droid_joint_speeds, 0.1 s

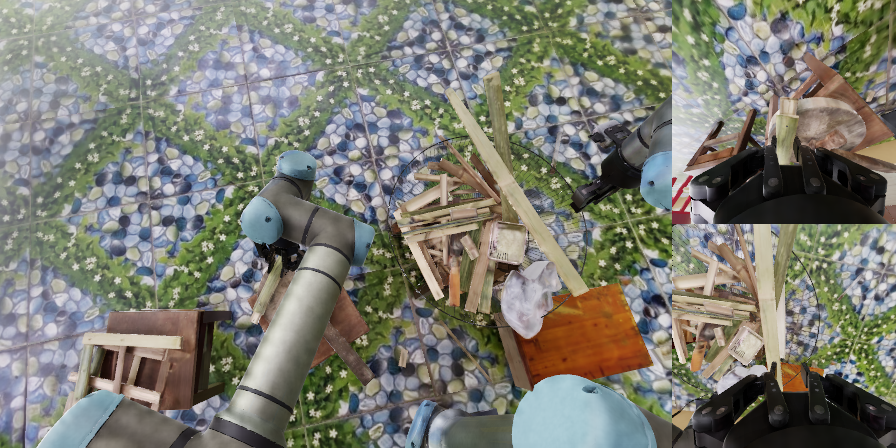R joints 49 -74 79 -89 -98 -230, 497 -588 460, -18 -3 -98, 18 -98 0, 42. L joints 56 -57 77 -76 -89 -178, 516 103 306, -47 33 -82, -57 -82 0, 29. Camera 365 -12 1180, 26 -6 -96, -20 -98 0

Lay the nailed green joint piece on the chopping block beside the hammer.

[0.00, 0.00, 0.00, 0.00, 0.00, 0.00, 0.53, 0.00, 0.00, -0.01, 0.01, 0.00, 0.00, 0.95]
